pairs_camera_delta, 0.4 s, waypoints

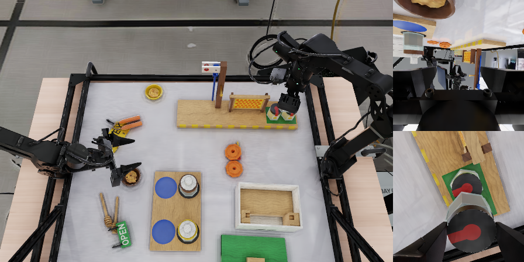R 304 -107 988, 0 43 90, 39 -83 40, 43. L -198 69 957, 90 -14 41, -34 -82 45, 80. Camera 1000, 1 -43 -90

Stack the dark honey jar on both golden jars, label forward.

R: position x=+6 y=-5 z=+5 rotation rx=+0.0 ry=-0.7 rz=-1.3 grip=-10 | L: position x=+0 y=+0 z=+0
